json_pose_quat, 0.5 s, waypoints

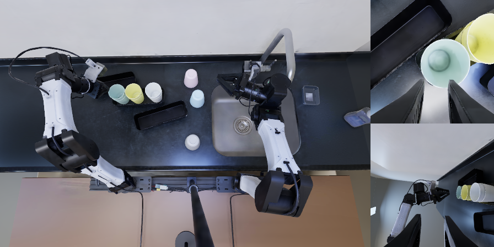R 386 -136 298, 42 90 -6, 9 -11 -99, 25. L 414 343 167, 32 -28 -91, -50 -86 9, 25. Camera 89 -20 875, 23 1 -97, 0 -100 -2
{"right": {"position": [0.386, -0.136, 0.298], "rotation": [0.659, -0.718, 0.113, -0.191], "gripper": 0.025}, "left": {"position": [0.414, 0.343, 0.167], "rotation": [0.098, 0.946, -0.244, 0.192], "gripper": 0.025}}

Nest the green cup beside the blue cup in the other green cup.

{"right": {"rotation": [0.656, -0.721, 0.114, -0.193], "gripper": 0.026}, "left": {"position": [0.400, 0.336, 0.179], "rotation": [0.108, 0.946, -0.242, 0.185], "gripper": 0.026}}
